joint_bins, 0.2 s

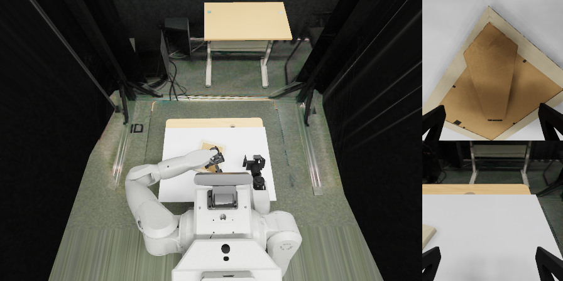R joints 31 -3 -2 126 -4 -27 -1, 443 -240 169, 92 -1 -38, -1 -100 0, 89. L joints 45 35 -78 -108 -45 2 86, 426 16 106, 8 2 -100, -36 93 -1, 89. Camera 6 40 1399, 41 -1 -91, -1 -100 0

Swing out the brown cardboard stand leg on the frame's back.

128 128 128 128 128 128 128 252 127 127 126 129 125 129 126 234
